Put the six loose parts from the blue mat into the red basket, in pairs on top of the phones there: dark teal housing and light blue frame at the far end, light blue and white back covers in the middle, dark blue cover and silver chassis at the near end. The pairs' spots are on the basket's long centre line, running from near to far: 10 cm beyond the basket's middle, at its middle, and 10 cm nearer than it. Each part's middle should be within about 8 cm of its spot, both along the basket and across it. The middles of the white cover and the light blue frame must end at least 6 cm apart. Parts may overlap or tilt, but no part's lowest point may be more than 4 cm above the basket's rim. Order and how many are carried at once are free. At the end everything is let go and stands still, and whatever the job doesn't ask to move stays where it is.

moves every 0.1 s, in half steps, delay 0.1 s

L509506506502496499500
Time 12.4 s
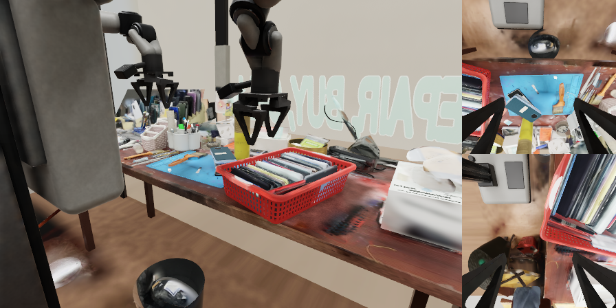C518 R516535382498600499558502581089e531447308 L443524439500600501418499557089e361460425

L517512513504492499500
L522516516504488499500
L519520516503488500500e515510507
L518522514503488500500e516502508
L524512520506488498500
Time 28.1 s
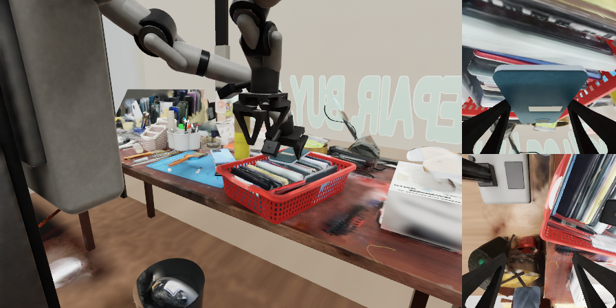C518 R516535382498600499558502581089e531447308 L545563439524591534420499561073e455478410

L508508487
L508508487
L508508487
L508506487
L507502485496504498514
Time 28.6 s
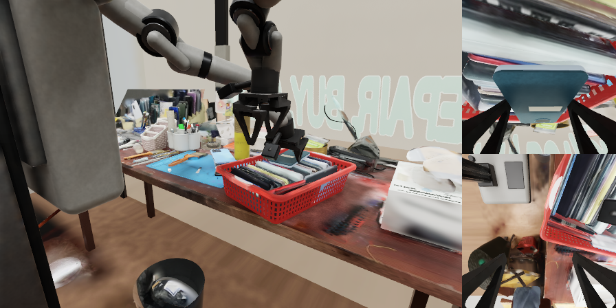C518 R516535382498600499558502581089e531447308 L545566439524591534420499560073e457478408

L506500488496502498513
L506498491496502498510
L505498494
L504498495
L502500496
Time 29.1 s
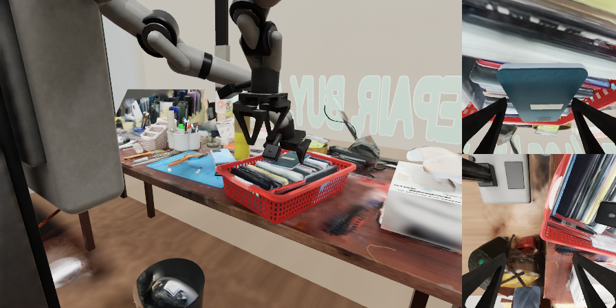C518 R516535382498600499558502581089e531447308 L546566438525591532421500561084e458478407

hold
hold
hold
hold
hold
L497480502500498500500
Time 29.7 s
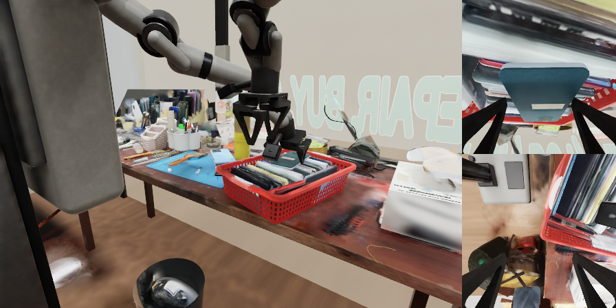C518 R516535382498600499559502581089e531447308 L546566438525592531421501561084e457478408

L492458506500496500500
L484458526506490501506
L474474543507486500506
L465494537504486502500
L462498532502488503500
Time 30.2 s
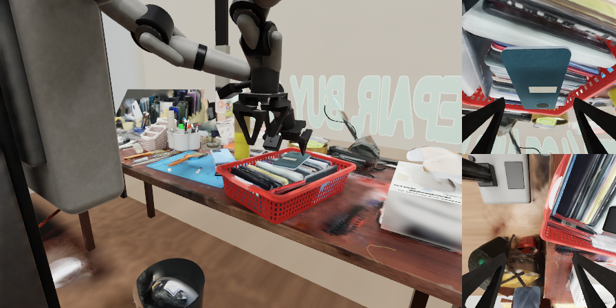C518 R516535382498600499559502581089e531447308 L544559438525592531418503558089e452475413

L468494528504488502500
L471490525504488502500
L474494521504490502500
L473498524503490500500
L470500524501488502500
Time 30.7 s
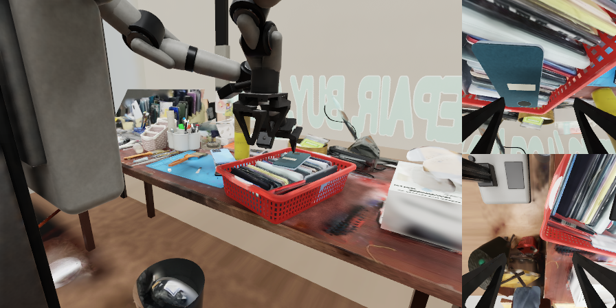C518 R516535382498600499559502581089e531447308 L538558442522592533414502551089e445477419

L467500526502486503500
L468502523502488503500
L469500522503488500500
L468500523503488500500
L465502523502488503500
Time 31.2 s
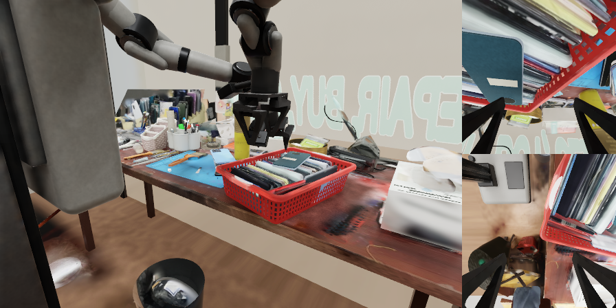C518 R516535382498600499559502581089e531447308 L533557447519592535410503543089e440478422

L471504518502490503500
L473502517501490502500
L473502517501488502500
L466504522500488503500
L465504520501488504500
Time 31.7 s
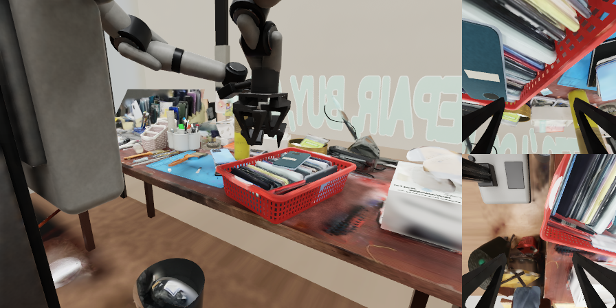C518 R516535382498600499559502581089e531447308 L527557451516592536406503535089e434478425

L465502520502488503500e473512510
L467502519501488502500e473512510
L468506521500486500500
L471506521501488502500
L472502515500490503500
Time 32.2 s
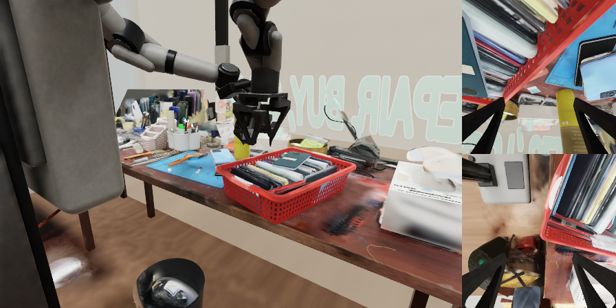C518 R516535382498600499559502581089e531447308 L521557456513591538404502527089e430479427

L473500514500488503500
L468500521501486502500
L466502522501486502500
L465504520498486501500
L466504517498486501500
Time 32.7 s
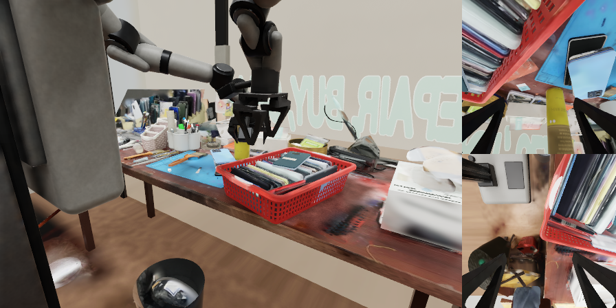C518 R516535382498600499559502581089e531447308 L516557460510591539402502519089e426479429

L467502519500486503500
L474502516501490502500
L473502514500490500500
L472502515498488501500
L467504519500486503500
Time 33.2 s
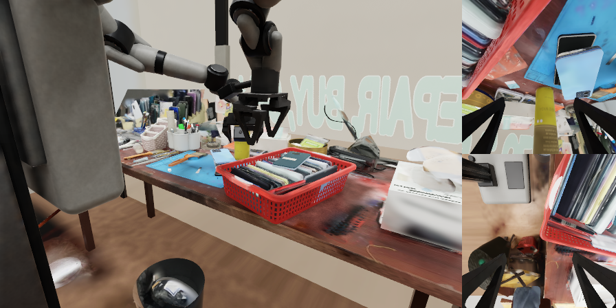C518 R516535382498600499559502581089e531447308 L510557463507592540401502512089e422479430

L466504522501486502500
L467504519498486501500
L466506517498486501500
L467504519500486503500
L474504511500490503500
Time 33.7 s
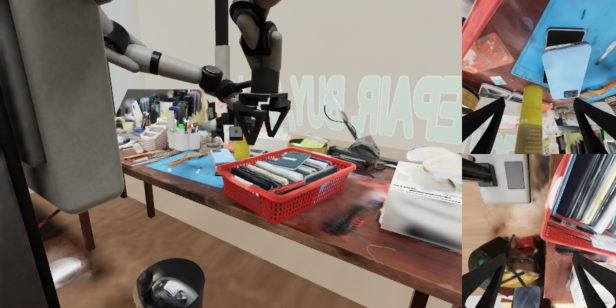C518 R516535382498600499559502581089e531447308 L504558468503592540400502502089e418479431

L475506513498490501500
L473510514500488500500
L470514517500486500500
L469516515500486500500
L473514514500486500500
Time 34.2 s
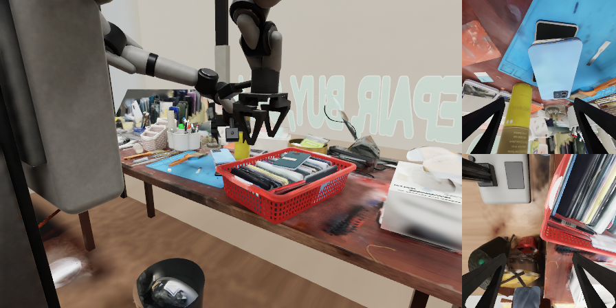C518 R516535382498600499559502581089e531447308 L498560471500592540400502494089e416480431

L474512516498488501500
L476512515498490501500
L474512516500490503500
L478510511501492502500
L486512505500492500500
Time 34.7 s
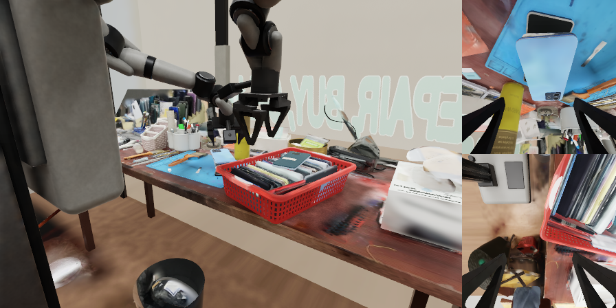C518 R516535382498600499559502581089e531447308 L494562474497592540401502487089e414481431

L491516504500494500500
L494518502
L495516504500494500500
L500512500
L500510503
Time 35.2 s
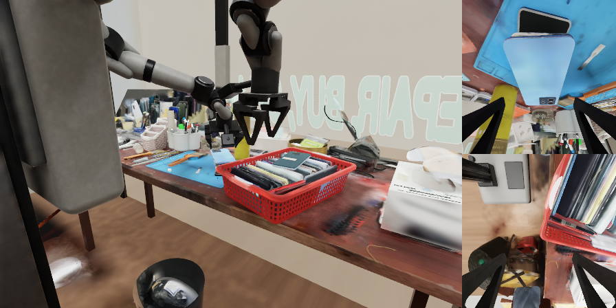C518 R516535382498600499559502581089e531447308 L492566475495592539401501484089e414483431

L497512502
L497510502500496500500
L498510501
L500510503
L498510504502496499500
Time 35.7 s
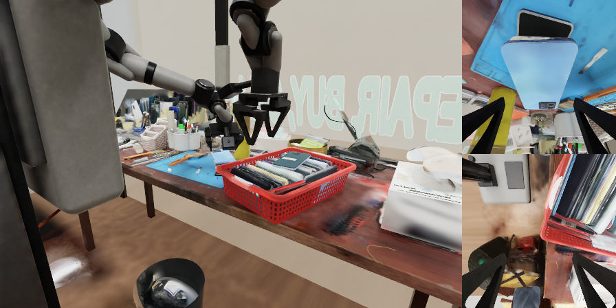C518 R516535382498600499559502581089e531447308 L492568475494592539402501482089e415484430

L497510502e499516496
L498510501
L496512498500496500500
L498512497
L497512500
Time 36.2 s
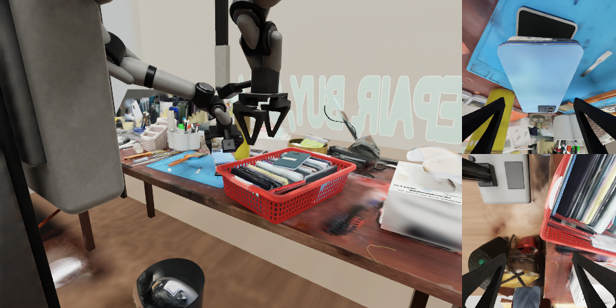C518 R516535382498600499559502581089e531447308 L492571475494592539402502481089e416486429

L495508504
L498504501
hold
hold
hold
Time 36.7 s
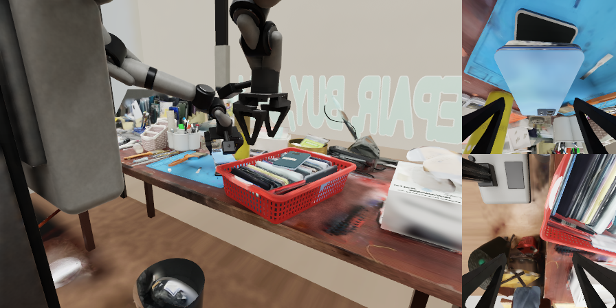C518 R516535382498600499559502581089e531447308 L491572475494592539402502480089e416487429

hold
L498504501
L498508501
L498508501
L500508500
L502508499
L502508499
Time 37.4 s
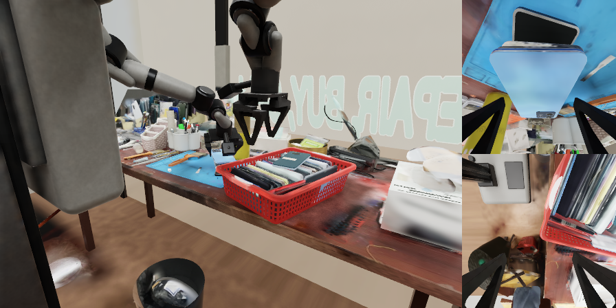C518 R516535382498600499559502581089e531447308 L491574476494592539402502480089e417488428

L502506499
L502504499
hold
hold
hold
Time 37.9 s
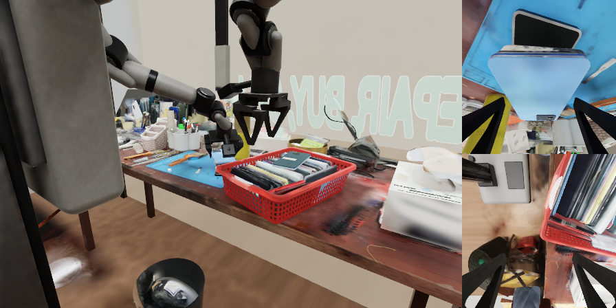C518 R516535382498600499559502581089e531447308 L491575476494592539402502479089e417488428

hold
L500502500
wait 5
L500500500498498501471
L500500500498498501471
L499500498500500500483
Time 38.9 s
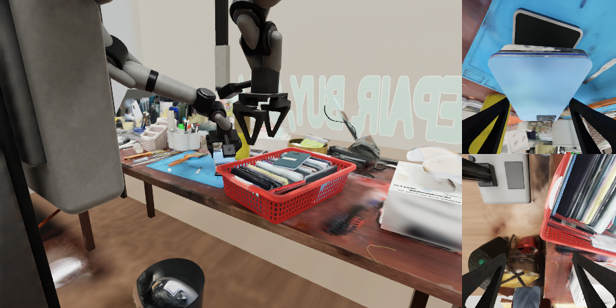C518 R516535382498600499559502581089e531447308 L492575476494592539402502479073e417488428

L499500498500500500489
L499502498498500501489
L500500497500500500489
L497494500
L497488500
L500466497
L502446496
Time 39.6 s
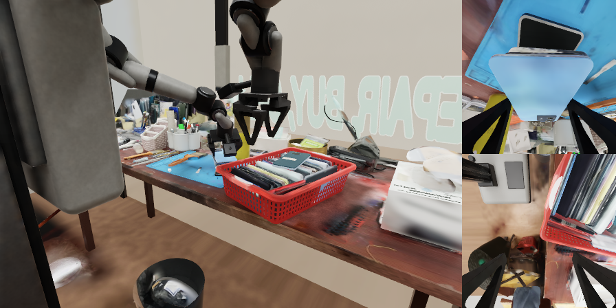C518 R516535382498600499559502581089e531447308 L492573475494592538402503480073e417488428

L506454501
L502476506
L492500503
L491504501
L494502499
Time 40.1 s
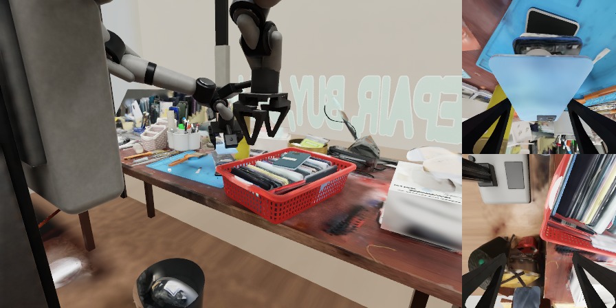C518 R516535382498600499559502581089e531447308 L493566475495592540402503480073e415485430

L496502498
L497502500
hold
hold
L509480489500512500490
L518462477501526502490
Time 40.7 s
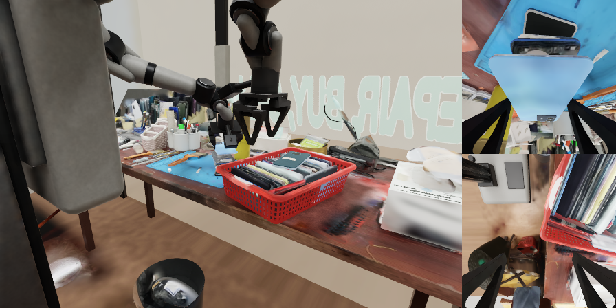C518 R516535382498600499559502581089e531447308 L493566474495592539402503481073e415484430

L527452469501538502490
L533448474502540499490
L528466477502532499490
L522482479502524499490
L521486478500522500490
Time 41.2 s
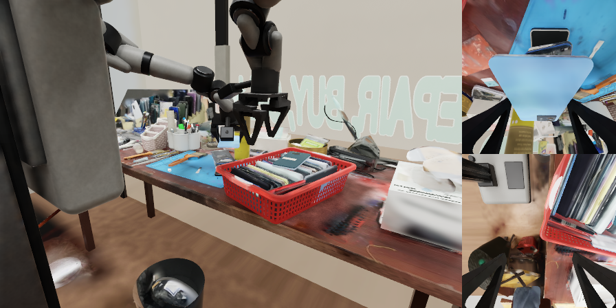C518 R516535382498600499559502581089e531447308 L498558467503592539400501506073e412479432

L525484477500524497490
L519486489500514497490
L518490487500514497490
L520492480502520499490
L527490476502524499490
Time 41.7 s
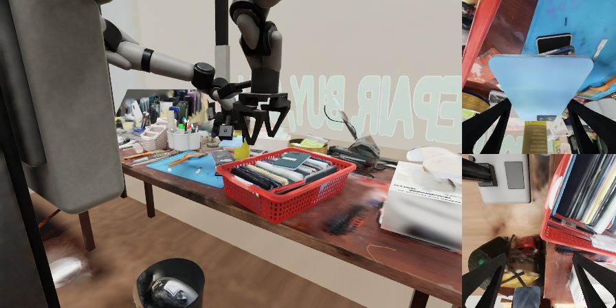C518 R516535382498600499559502581089e531447308 L501557462509592538402500521073e413477433

L529488475500524497490
L523490484500516497490
L523492481500516497490
L525494477500520497490
L529494472500524497490
